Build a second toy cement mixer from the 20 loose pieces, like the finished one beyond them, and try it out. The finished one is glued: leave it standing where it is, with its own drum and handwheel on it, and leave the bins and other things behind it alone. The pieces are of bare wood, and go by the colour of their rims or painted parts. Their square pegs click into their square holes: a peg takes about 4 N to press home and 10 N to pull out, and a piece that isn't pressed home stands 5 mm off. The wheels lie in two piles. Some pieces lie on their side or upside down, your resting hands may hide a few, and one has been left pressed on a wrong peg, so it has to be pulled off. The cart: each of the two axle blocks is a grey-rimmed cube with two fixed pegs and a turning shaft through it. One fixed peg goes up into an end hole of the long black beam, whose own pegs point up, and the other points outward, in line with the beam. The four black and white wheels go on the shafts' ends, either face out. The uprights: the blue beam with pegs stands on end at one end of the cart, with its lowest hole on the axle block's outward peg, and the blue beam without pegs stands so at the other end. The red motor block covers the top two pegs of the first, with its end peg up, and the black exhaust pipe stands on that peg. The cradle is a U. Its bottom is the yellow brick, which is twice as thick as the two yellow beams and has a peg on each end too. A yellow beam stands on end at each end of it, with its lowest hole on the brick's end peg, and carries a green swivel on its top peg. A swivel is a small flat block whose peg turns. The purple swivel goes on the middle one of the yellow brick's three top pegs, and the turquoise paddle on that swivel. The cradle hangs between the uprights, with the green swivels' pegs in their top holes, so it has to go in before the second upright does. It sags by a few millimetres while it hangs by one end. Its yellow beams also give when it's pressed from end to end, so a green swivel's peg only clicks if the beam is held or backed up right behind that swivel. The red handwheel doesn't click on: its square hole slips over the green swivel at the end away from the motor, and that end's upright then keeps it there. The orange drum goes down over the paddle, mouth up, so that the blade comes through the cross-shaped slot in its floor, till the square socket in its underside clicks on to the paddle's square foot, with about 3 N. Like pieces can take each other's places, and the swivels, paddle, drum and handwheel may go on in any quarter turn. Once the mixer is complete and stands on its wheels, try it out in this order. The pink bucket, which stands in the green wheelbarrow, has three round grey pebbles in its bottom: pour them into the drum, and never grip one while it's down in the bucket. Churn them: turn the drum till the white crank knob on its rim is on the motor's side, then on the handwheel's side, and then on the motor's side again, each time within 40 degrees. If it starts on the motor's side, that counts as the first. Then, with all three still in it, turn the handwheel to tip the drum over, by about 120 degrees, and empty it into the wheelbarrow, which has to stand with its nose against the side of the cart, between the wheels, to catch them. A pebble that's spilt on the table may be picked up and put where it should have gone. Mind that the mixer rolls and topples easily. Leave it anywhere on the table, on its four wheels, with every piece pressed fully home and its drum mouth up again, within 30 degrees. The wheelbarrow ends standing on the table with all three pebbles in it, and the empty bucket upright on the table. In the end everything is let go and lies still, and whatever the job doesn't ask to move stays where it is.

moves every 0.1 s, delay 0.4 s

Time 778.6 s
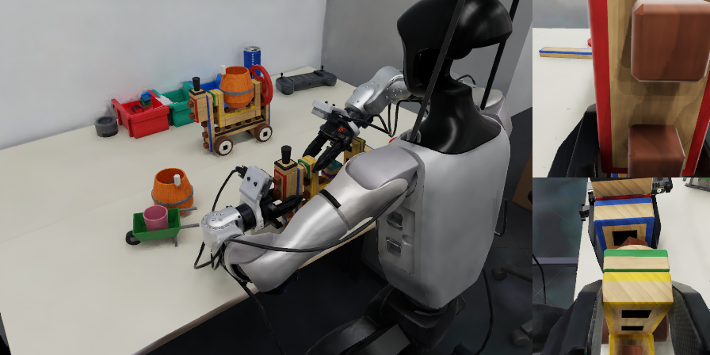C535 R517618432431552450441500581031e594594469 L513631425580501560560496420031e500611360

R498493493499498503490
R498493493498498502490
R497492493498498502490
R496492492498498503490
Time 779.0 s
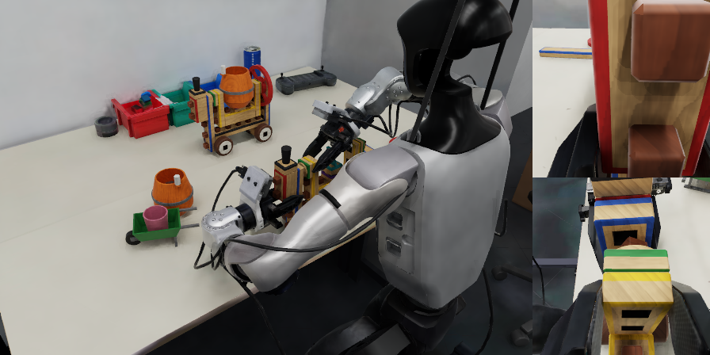C535 R517618432430552450441499581031e594594469 L513631425580501560560496420031e500611360

R495492492498498503490
R496492492498498503490
R496492493498498503490
R497492493498498504490
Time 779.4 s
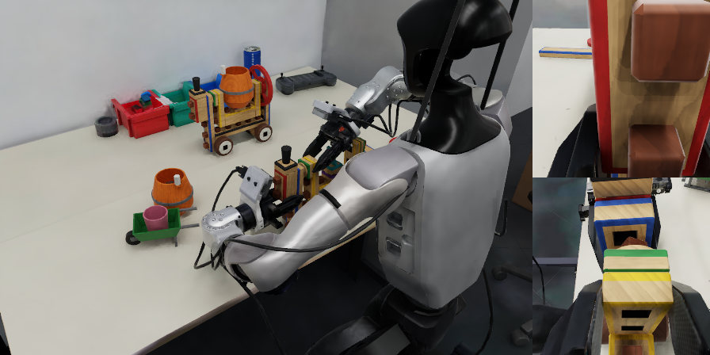C535 R517618432431552450441499581031e594594469 L513631425580501560559496420031e500611360

R497492494498498504490
R497492494498498504490
R497492495498498504490
R496493495498498504490
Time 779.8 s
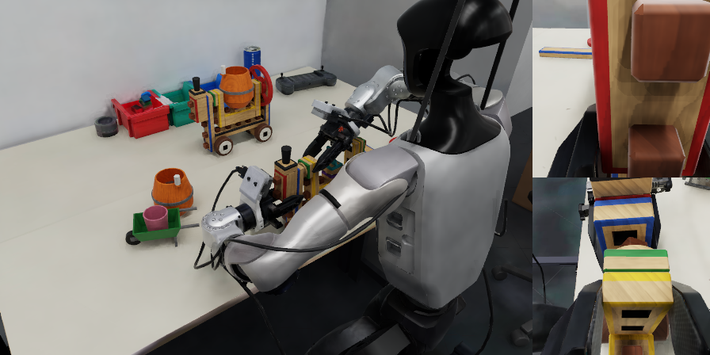C535 R517618432431553450441500581031e594594469 L513631425580501560560496420031e500611360

R496493496499498504490
R496494495499498504490
R496494495499498504490
R496494494498498504490
R496494494498499504490
R496495494498499504490
R497495493498498504490
R498494493499498504490
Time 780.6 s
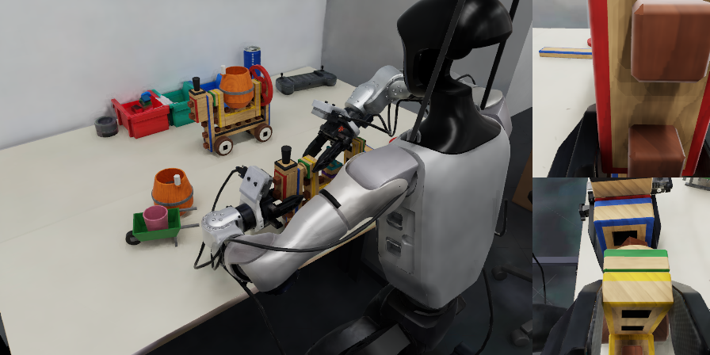C535 R517618432431553450441500581031e594594469 L513631425580501560560496420031e500611360

R499494493499498503490
R500494493499498503490
R500494493498498503490
R499493493498498503490
